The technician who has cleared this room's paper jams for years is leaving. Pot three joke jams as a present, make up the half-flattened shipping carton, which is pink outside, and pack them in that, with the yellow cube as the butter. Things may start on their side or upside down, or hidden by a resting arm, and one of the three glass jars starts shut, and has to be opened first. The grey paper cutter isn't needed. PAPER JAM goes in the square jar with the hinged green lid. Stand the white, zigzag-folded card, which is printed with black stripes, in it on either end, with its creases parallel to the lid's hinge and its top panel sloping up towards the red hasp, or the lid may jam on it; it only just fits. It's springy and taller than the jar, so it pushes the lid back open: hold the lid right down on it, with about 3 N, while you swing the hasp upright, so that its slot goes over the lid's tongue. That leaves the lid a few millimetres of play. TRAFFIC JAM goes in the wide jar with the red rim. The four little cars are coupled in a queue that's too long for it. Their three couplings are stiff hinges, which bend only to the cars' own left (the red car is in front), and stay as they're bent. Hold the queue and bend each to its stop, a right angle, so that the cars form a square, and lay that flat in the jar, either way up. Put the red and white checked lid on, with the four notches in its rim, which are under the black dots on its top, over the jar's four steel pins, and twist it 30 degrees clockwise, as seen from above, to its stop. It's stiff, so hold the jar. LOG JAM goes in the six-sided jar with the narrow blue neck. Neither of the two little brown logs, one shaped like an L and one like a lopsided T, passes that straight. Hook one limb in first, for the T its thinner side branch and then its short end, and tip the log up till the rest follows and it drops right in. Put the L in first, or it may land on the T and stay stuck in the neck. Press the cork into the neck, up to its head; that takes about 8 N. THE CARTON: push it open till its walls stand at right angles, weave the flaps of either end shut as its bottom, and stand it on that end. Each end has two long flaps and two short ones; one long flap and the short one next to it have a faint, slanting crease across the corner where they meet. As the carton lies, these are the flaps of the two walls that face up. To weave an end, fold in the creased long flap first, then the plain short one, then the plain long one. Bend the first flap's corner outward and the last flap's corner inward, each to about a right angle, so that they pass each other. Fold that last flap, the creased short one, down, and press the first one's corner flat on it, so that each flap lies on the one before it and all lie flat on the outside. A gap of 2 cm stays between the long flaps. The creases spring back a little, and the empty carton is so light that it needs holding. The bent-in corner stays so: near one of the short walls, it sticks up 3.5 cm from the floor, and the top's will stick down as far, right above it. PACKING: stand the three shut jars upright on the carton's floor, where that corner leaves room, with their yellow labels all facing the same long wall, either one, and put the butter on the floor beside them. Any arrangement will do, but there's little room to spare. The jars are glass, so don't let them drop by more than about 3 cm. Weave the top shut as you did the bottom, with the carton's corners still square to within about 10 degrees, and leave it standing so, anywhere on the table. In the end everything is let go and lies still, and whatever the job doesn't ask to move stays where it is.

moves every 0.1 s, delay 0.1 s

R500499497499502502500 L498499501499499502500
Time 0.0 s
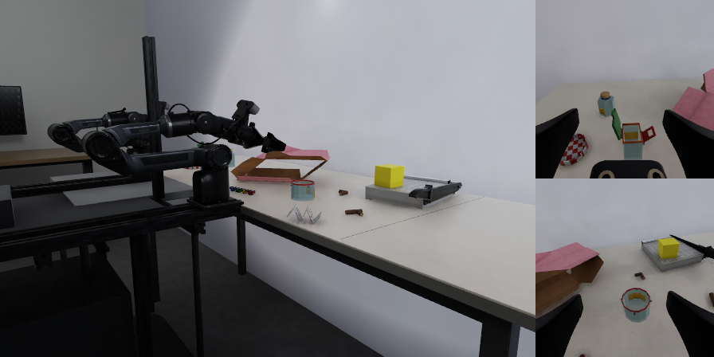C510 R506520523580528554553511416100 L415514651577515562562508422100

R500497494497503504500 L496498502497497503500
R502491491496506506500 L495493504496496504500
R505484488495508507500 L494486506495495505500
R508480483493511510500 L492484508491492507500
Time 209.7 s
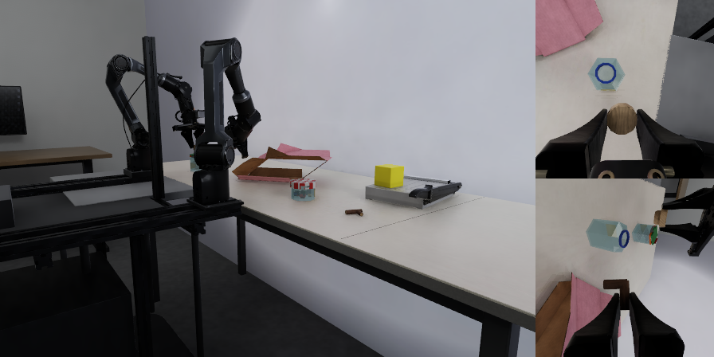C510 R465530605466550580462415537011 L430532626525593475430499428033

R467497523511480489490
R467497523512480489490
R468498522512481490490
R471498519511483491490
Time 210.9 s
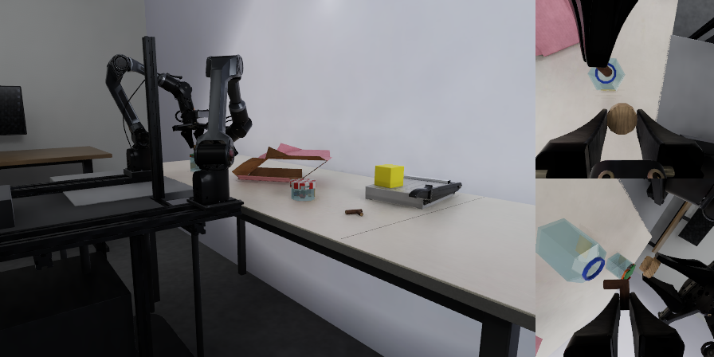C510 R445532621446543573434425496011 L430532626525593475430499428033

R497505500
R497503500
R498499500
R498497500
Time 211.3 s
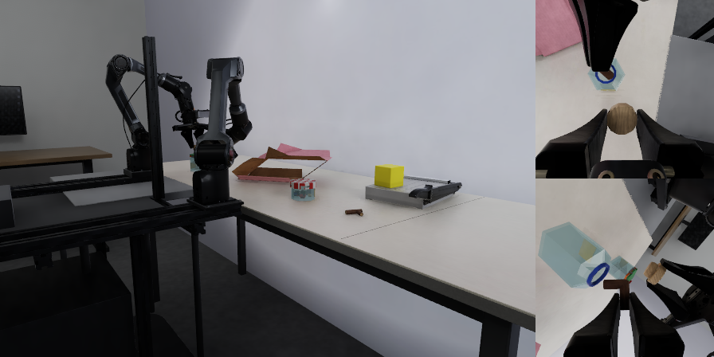C510 R445535620446543572434425495011 L430532626525593475430499428033

R498497500
R498497500
R498497500
R498497500
R498496500
R499497500
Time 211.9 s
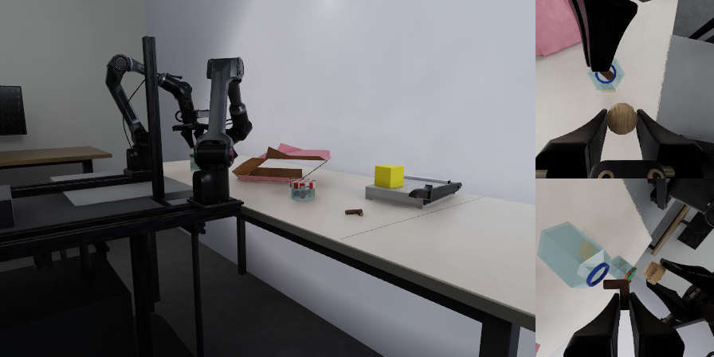C510 R445534621445543572434425495011 L430532626525593475430499428033

hold
hold
hold
R499501499500501500490
R498503499500502499490
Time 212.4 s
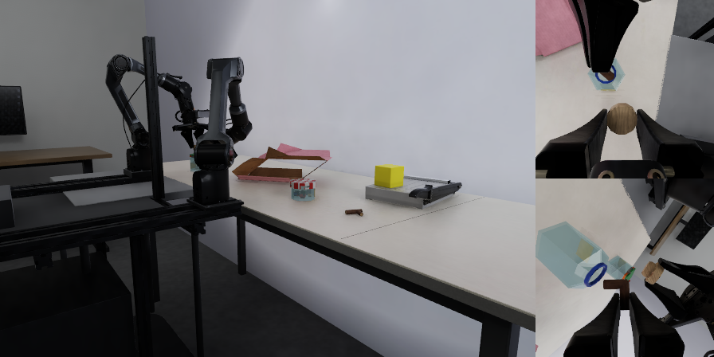C510 R445534621445542572435424494011 L430532626525593475430499428033

R499505499
R500508498
R502510498
R503511498
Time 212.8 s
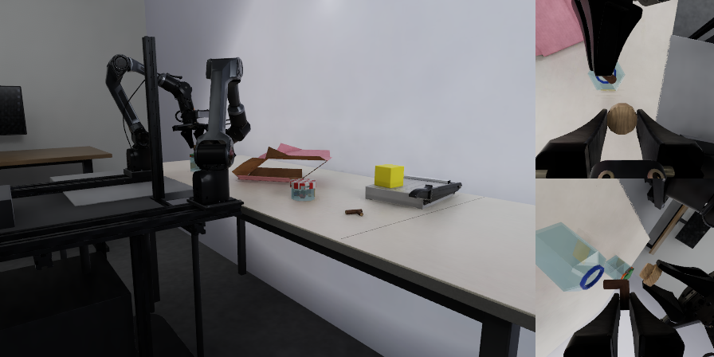C510 R443534621445541573435425494011 L430532626525593475430499428033

R502511498
R502511499
R503510498
R503509498
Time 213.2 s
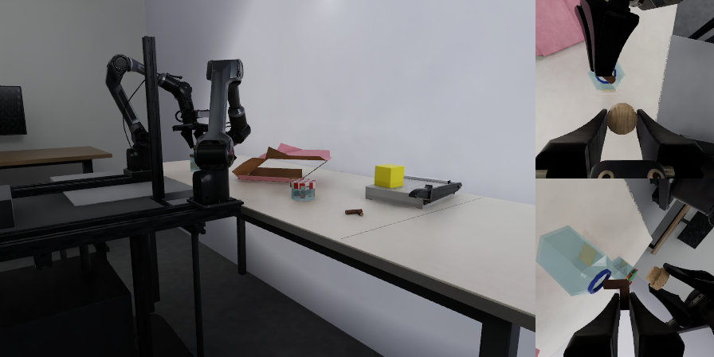C510 R444537621446542573434425495011 L430532626525593475430499428033

R504508498
R506507498
R507507499
R508507499
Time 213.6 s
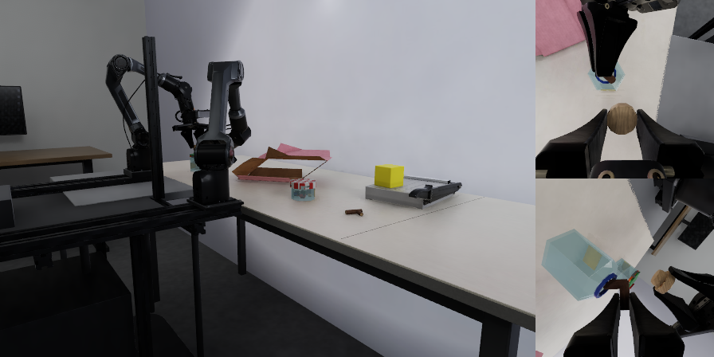C510 R444539621446542573434425495011 L430532626525593475430499428033

R507506499500501497490
R506505499501501495490
R504504499501501492490
R503504499500502489490
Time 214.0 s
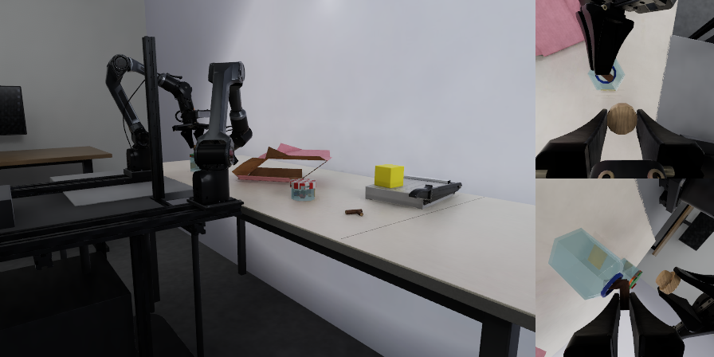C510 R446540621447543573431427494011 L430532626525593475430499428033

R502503498500502488490
R500501498500501487490
R501501498501501488490
R501501498500501489490
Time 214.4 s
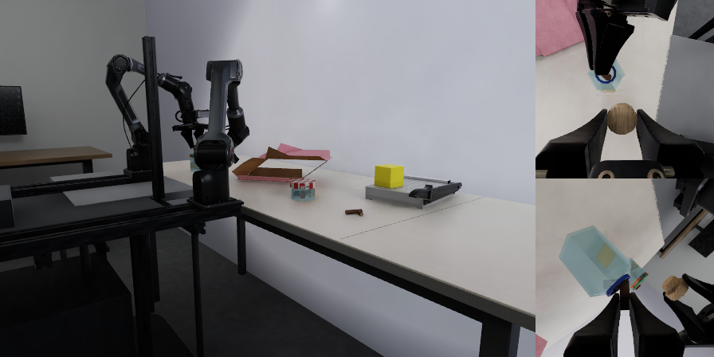C510 R446541621454549574423437494011 L430532626525593475430499428033

R501501498500501492490
R502500498500501496490
R502500498
R502500498
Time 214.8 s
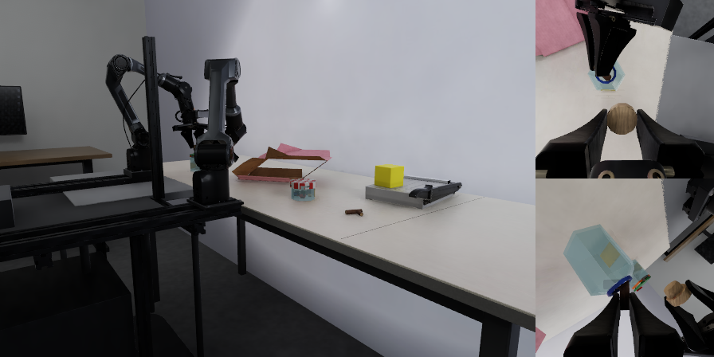C510 R446542621457551574419441494011 L430532626525593475430499428033

R502500498
R502499498
R501500498
R501500498
R501500498
R502500498
R502500498
R502500498
R501500498
R500499497499501499514
R500498498
R499497498500501499508
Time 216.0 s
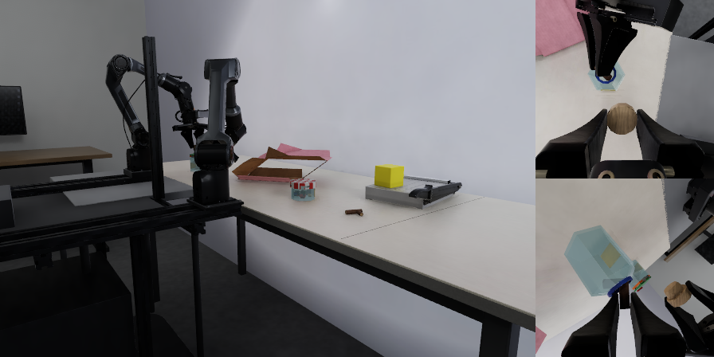C510 R445541621457551574419441493022 L430532626525593475430499428033

R499498498
R500498498
R501498499
R501499499
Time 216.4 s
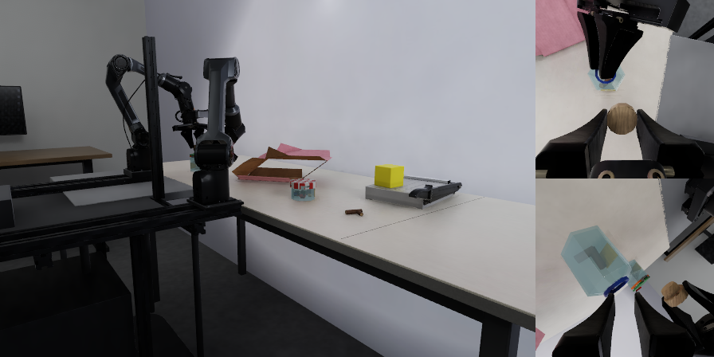C510 R445541621457551574419441494022 L430532626525593475430499428033

R501499499
R504492494
R507485489
R509480485
R512478483
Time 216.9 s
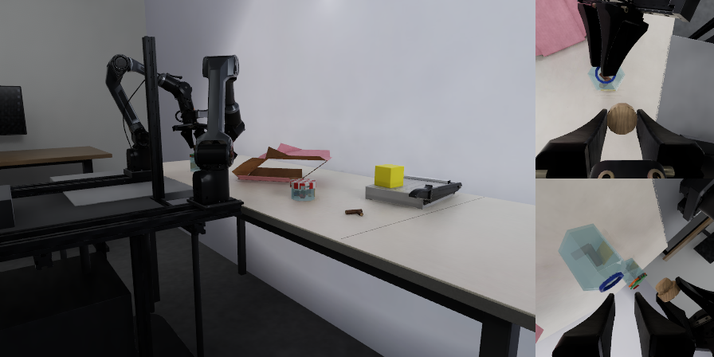C510 R445537618457551575419441493022 L430532626525593475430499428033

R512482484
R511486487
R507493492
R505498495
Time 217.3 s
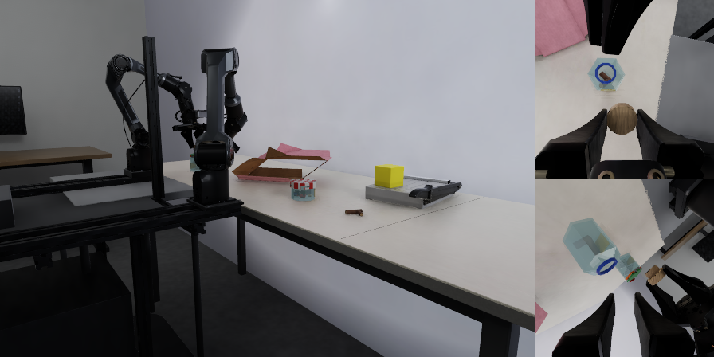C510 R448531615457551575419441493022 L430532626525593475430499428033

R504500497
R504500497
R504499498
R504499498
R503500498
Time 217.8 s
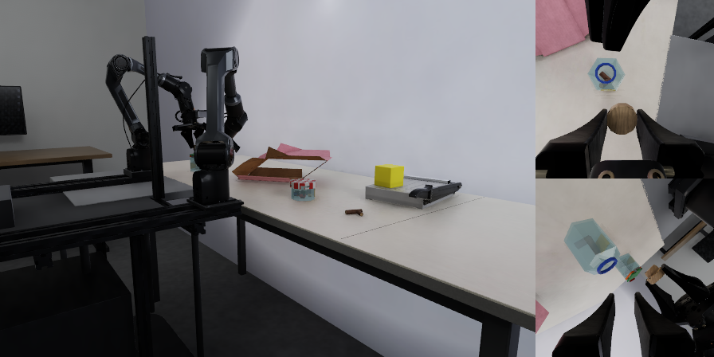C510 R448531614457551574419441493022 L430532626525593475430499428033

R504499498
R504499498
R503499498
R503500498
R503500498
R504500499
R510498493497504501500
R516496488496507504500
R527494481495513507500
R534493477494517509500
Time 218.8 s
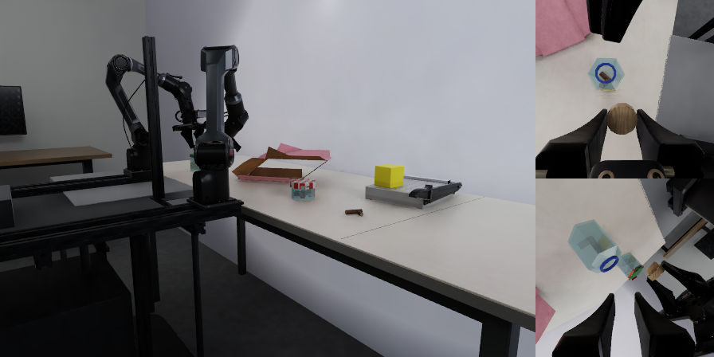C510 R451530611459552575421438500022 L430532626525593475430499428033

R539491476494519511500
R541491478495521513500
R542492479495522513500
R542492479496522513500
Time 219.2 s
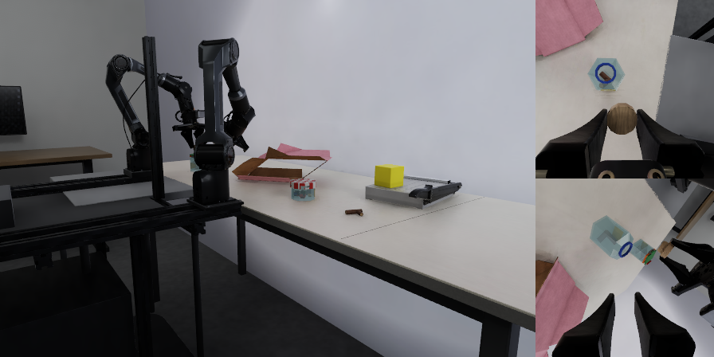C510 R464527604470552580432429520022 L430532626525593475430499428033

R542492480497522513500
R542493481498522513500
R541494481498522513505
R541494481498522513505
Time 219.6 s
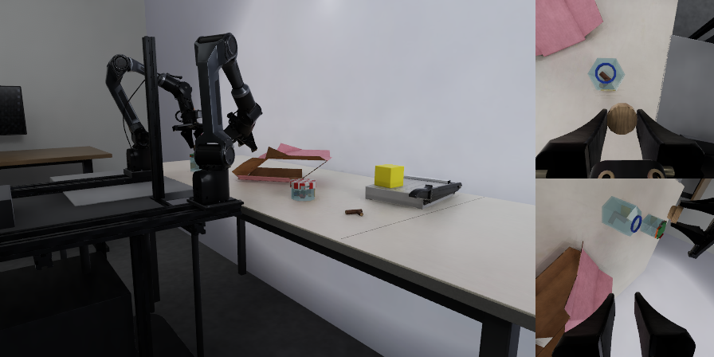C510 R477525598483551584449422536024 L430532626525593475430499428033

R541495480499522513500
R542496480499522513500
R541498479500522513500
R540498478500522514500
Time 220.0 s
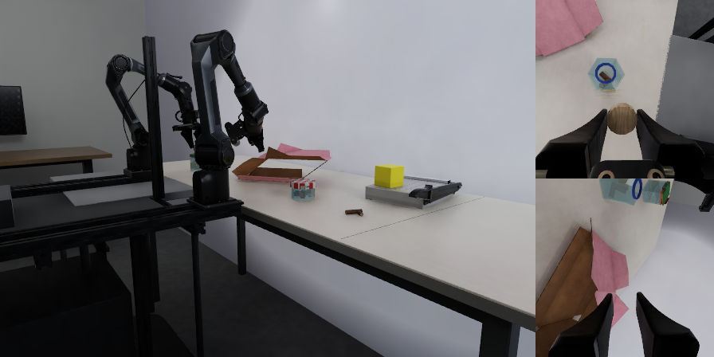C510 R490523592496550587471416547027 L430532626525593475430499428033

R539499477501522514500
R539499477501522514500
R537500476501521514500
R536501475502521514500
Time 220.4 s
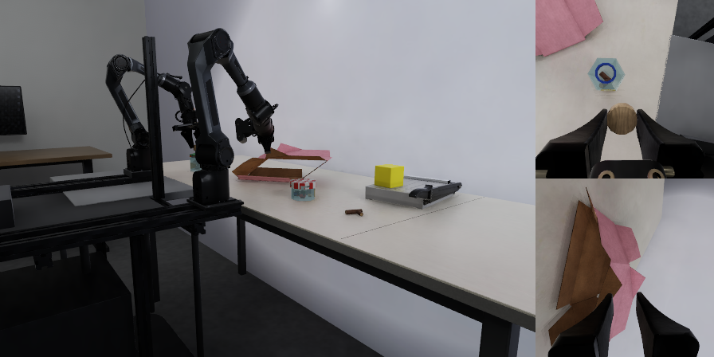C510 R503523585510549586496413550027 L430532626525593475430499428033

R534503473502521514500
R532504472502521514500
R530505471503521514505
R528506470503521514505
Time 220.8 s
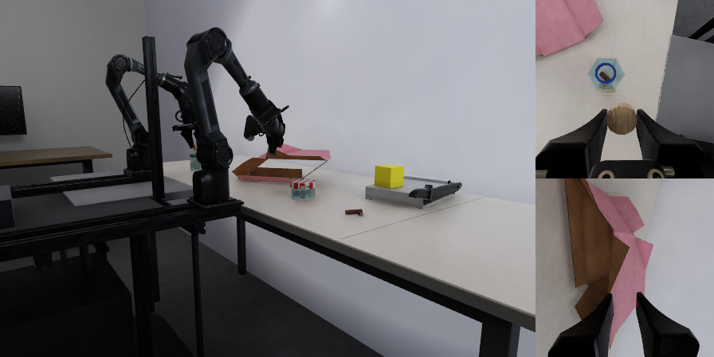C510 R514524576522550584520414547029 L430532626525593475430499428033

R526507468503521514500
R524507468504521514500
R522508466504521514500
R520508466504521514500
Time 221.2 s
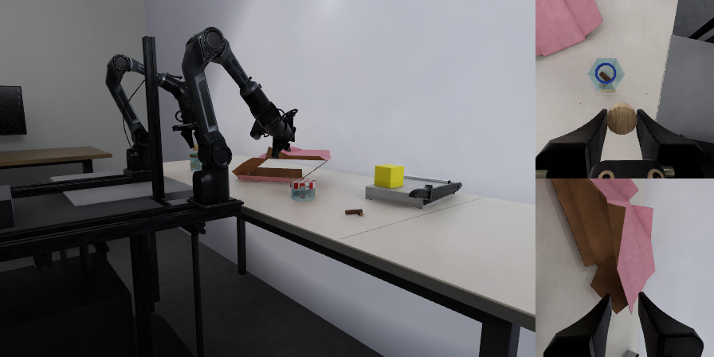C510 R522527566533552579543417536031 L430532626525593475430499428033

R518509465505521514500
R516510465505521514500
R514510464505521513500
R513509464506521513500
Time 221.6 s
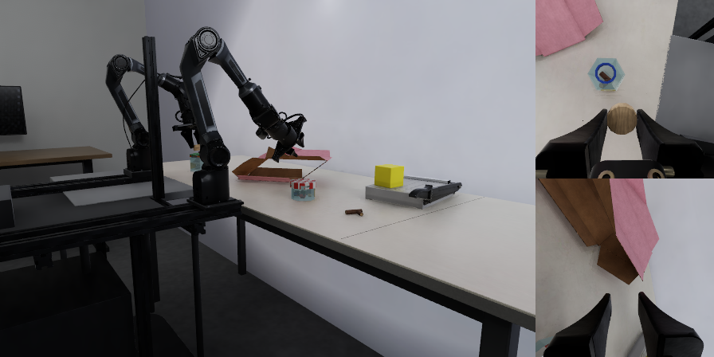C510 R527530555543554573561424520031 L430532626525593475430499428033

R512510464506521513500
R511510464507521513500
R509510465507521512500
R508509465507521511500
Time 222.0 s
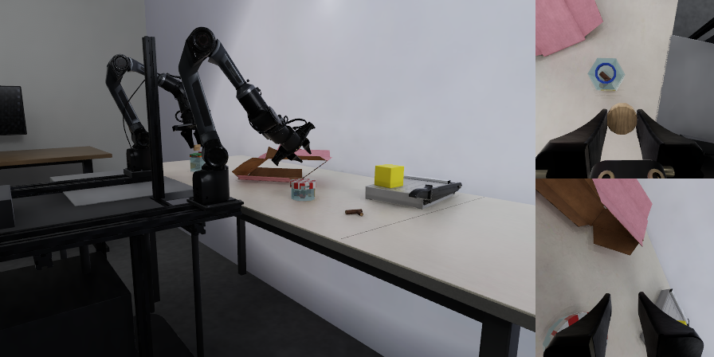C510 R531533544551556565574433499031 L430532626525593475430499428033

R507509465508521511500
R507509465508522511500
R506509465509522511500
R506509466509521510500
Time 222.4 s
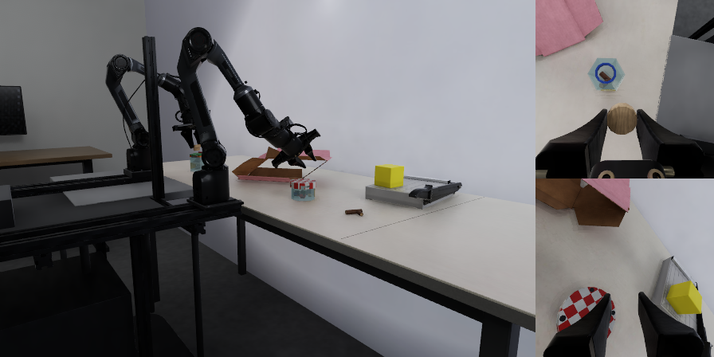C510 R534536533559558556579443475031 L430532626525593475430499428033

R506509465509521510500
R505509466509521509500
R505510466510521510500
R504512466510521510500
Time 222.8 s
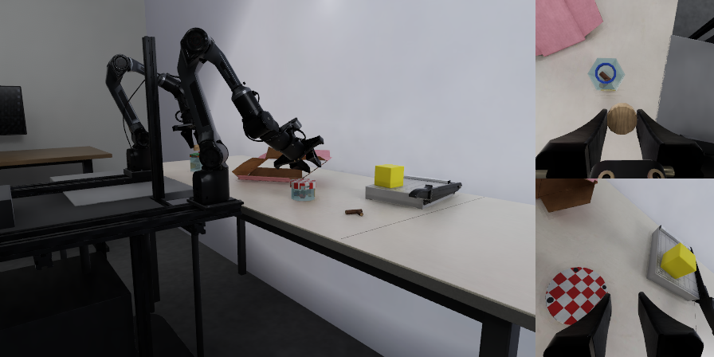C510 R537538521566559546575454452031 L430532626525593475430499428033

R504512466511521510500
R503512467511521509500
R504511467511521509500
R504511467511521508500
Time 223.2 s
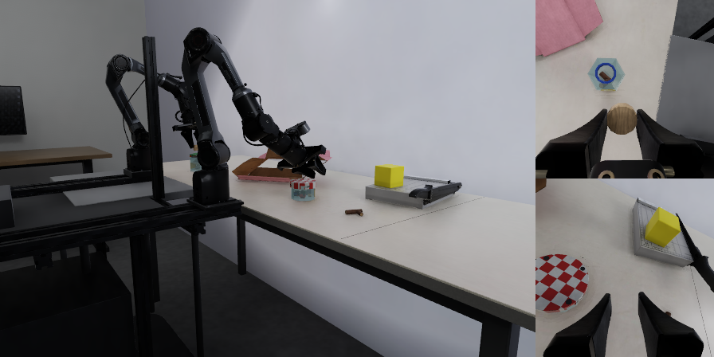C510 R539541510570561537564467431031 L430532626525593475430499428033

R505511466512521508500
R507510464512521507500
R509509463512521506500
R509508466511519505500
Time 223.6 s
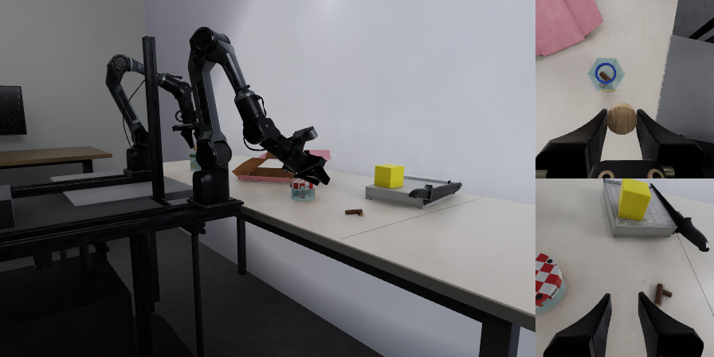C510 R540545499572563527548482414031 L430532626525593475430499428033

R507505475508514504500
R507504479507512503500
R507504481506510502500
R506505481505509502500
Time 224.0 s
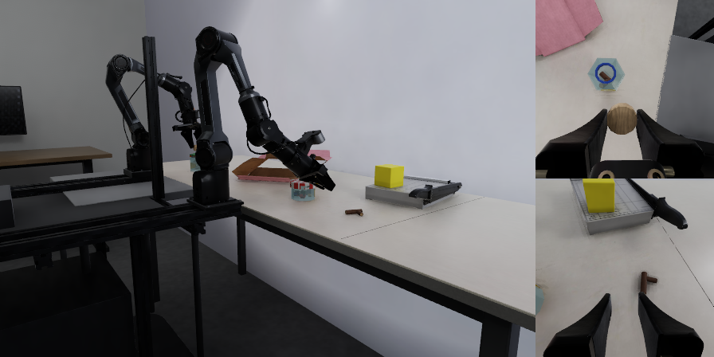C510 R543547492574564522535492407031 L430532626525593475430499428033

R505505484505508502500
R504503487504507502500
R503502491503505501500
R503502491502504501500
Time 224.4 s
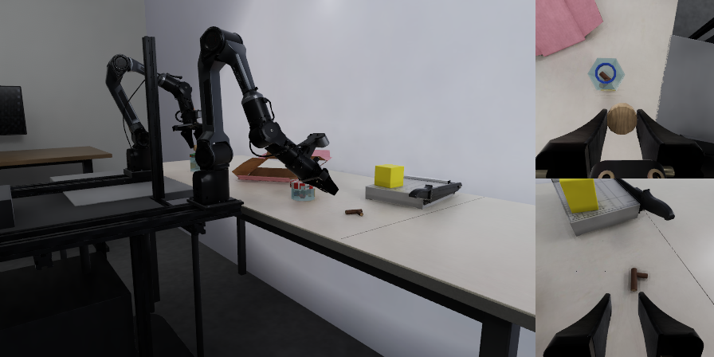C510 R544548488574564520528497404031 L430532626525593475430499428033

R503503490502504501500
R504503489502505501500
R504503489503505501500
R503502491502503501500
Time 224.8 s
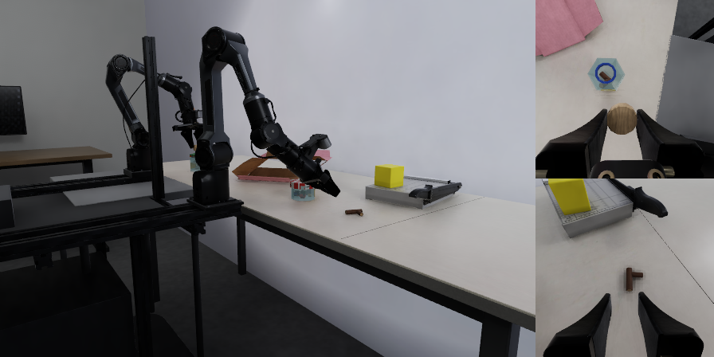C510 R545548486574564518525499403031 L430532626525593474430499428033

R502502494
R501501497
R500501498
R500501498
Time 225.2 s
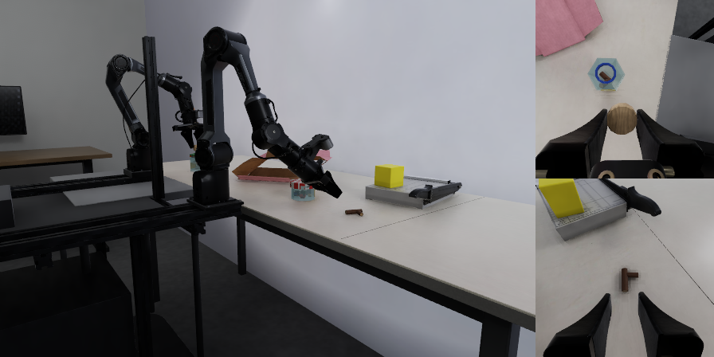C510 R546548484575564518522501403031 L430532626525593474430499428033

R500501498
R500501498
R500501498
R500501498
R500501498
hold
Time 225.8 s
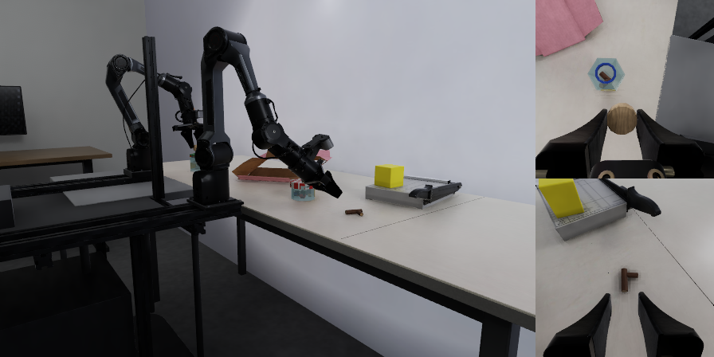C510 R546548484575564518523501403031 L430532626525593474430499428033

hold
hold
hold
R503505500500501502500
R506509501499501503500
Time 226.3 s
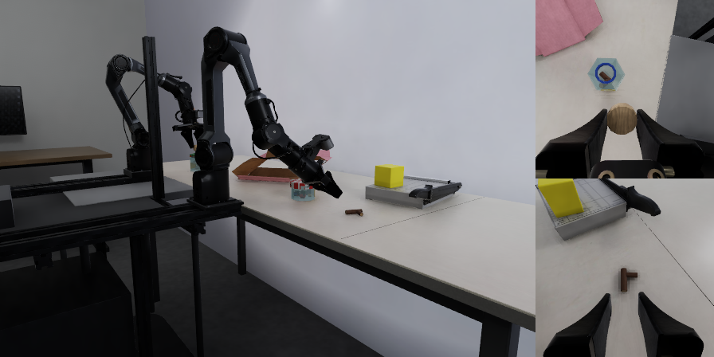C510 R546549484574565518523501403031 L430532626525593474430499428033

R511515503498500506500
R516518505498500507500
R512514503498500505500
R511513503499500505500
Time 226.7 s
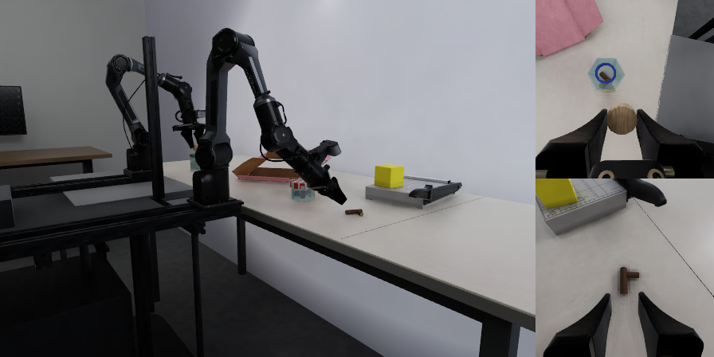C510 R550554485570570517523501403031 L430532626525593474430499428033

R510513503498500505500
R510513503498500505500
R507509502499501503500
R506507502499500502500
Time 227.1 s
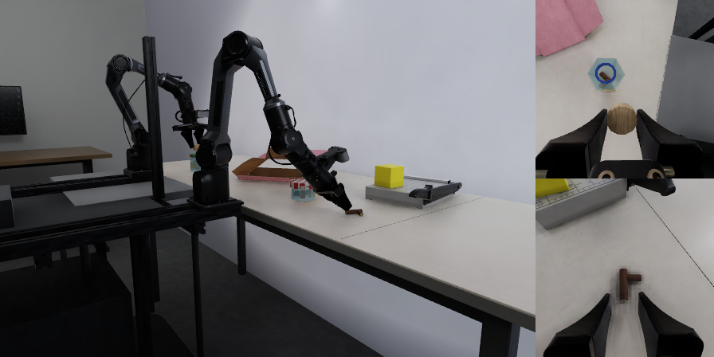C510 R552558485566574516522501403031 L430532626525593474430499428033

R505507502499500502500
R505507502
R504505502499500502500
R504505502
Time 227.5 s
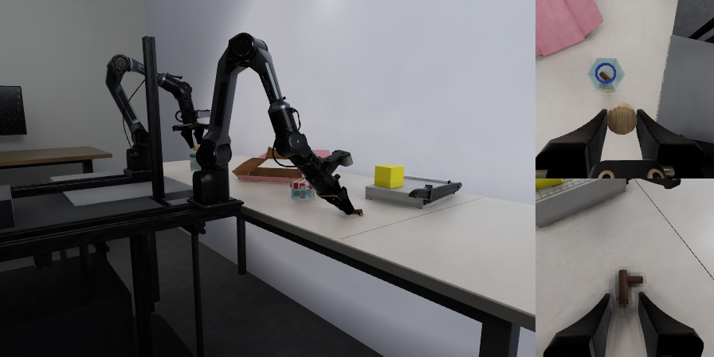C510 R554561486564575515522501403031 L430532626525593474430499428033

R505506502499500502500
R504506502
R503503501
R501501501
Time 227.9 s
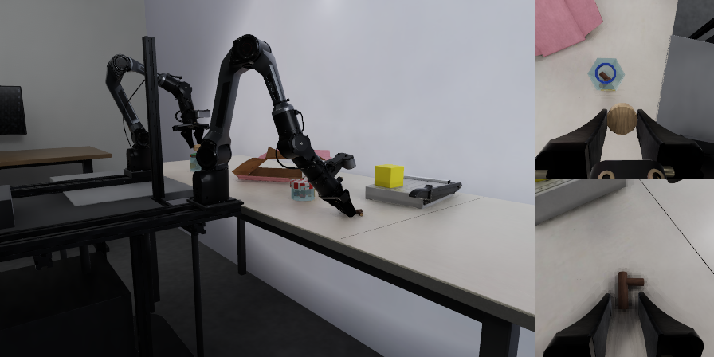C510 R555562486563576515522501402031 L430532626525593474430499428033

hold
hold
hold
hold
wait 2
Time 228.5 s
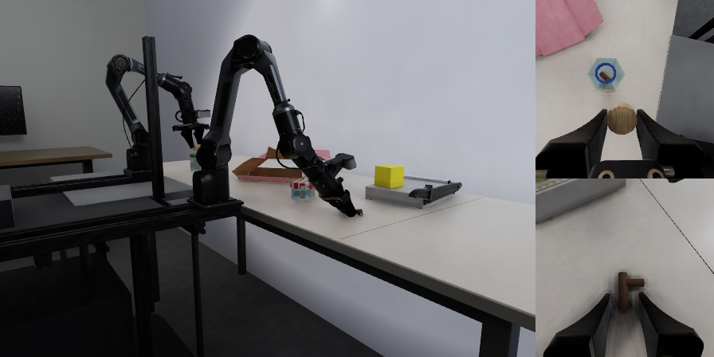C510 R555562486563576515522501403031 L430532626525593474430499428033

hold
hold
R500500500500500501492
R500500500500500501492
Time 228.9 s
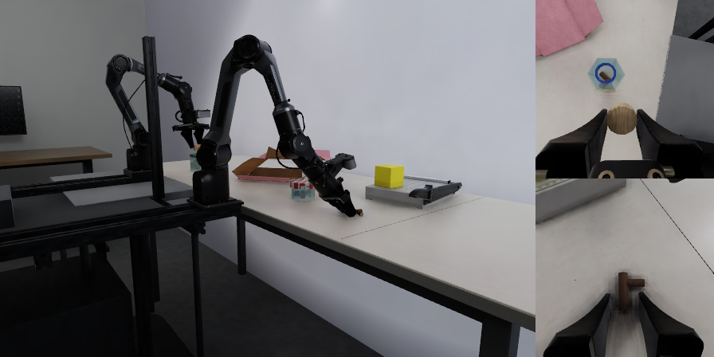C510 R555562486563576515522500403028 L430532626525593474430499428033

R500500501500500500485
R501499501500500500485
R501499501500500500488
R500499500500500500492
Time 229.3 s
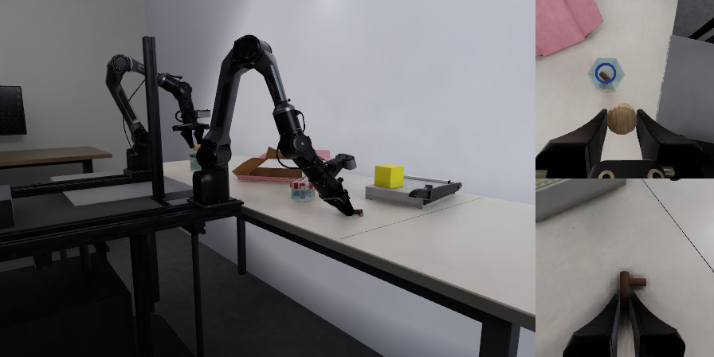C510 R555563486562577514522500403011 L430532626525593474430499428033

R500499500501500500492
R500499500501500500495
R501499500501500500495
hold
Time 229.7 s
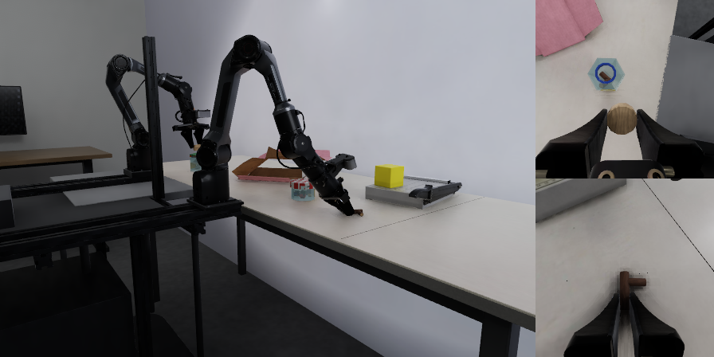C510 R555563486562577515522501402011 L430532626525593474430499428033

hold
hold
hold
hold
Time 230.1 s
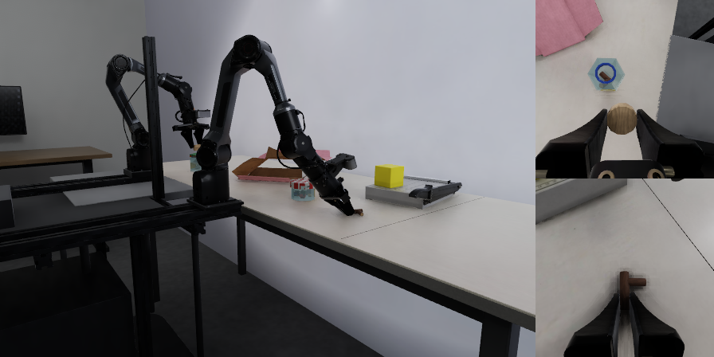C510 R555563487562577515523501403011 L430532626525593474430499428033

hold
hold
R499493500
R498486501
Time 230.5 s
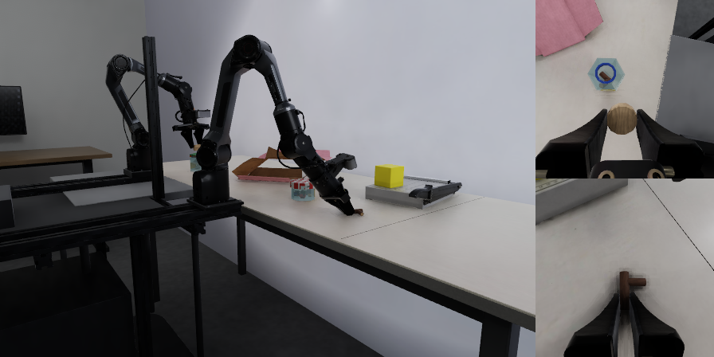C510 R555562487562577516523501403011 L430532626525593474430499428033

R490478508498501498490
R482474515496502497490
R475474524495500496490
R473474528495500495490
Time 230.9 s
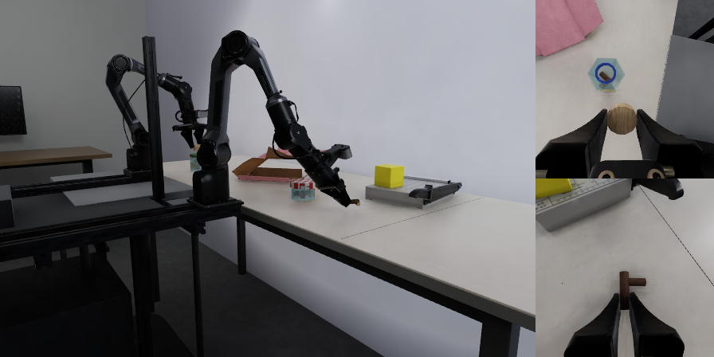C510 R551554490565575512522497402010 L430532626525593474430499428033

R474474530496498494490
R475474531497497494490
R476474534499495493490
R476474536500494493490
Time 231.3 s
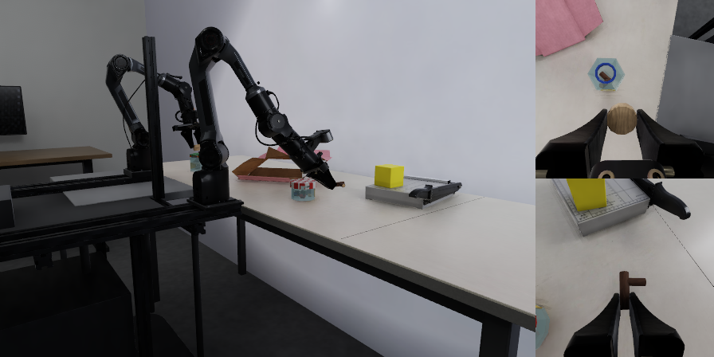C510 R544544501570570512525491404011 L430532626525593474430499428033

R476474538503493493490
R477474539504491493490
R479477539506491495490
R481480538507491496490
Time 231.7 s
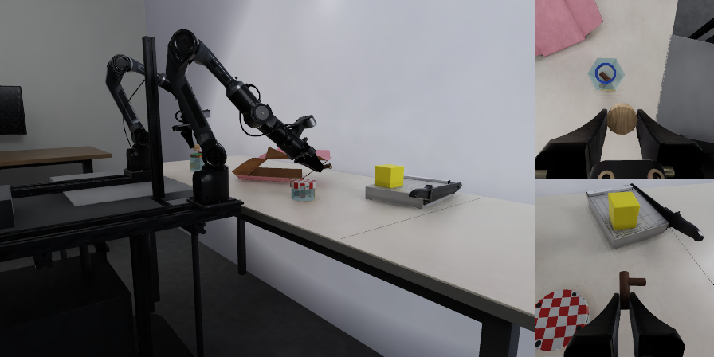C510 R537535514574563522534492406011 L430532626525593474430499428033

R482482535507492498490
R483483535507491499490
R484482536507491500490
R486479538508490500490
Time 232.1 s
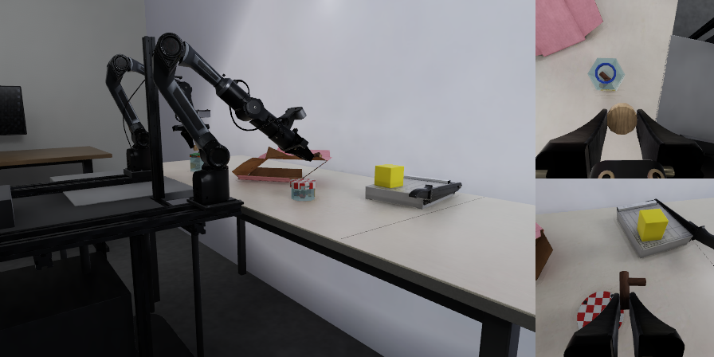C510 R532529526572560534544498410011 L430532626525593474430499428033

R491484527507493500490
R491485528507494501490
R490484533507493503490
R488482539508492504490
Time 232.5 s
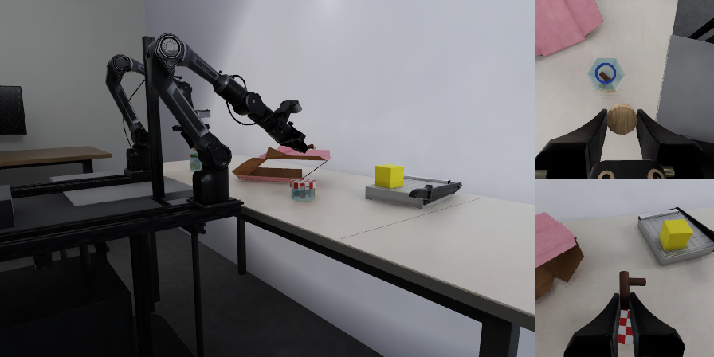C510 R529524537568558545552505415011 L430532626525593474430499428033

R491486529506494503490
R491489529505495504490
R490490534504494506490
R488488540505493507490
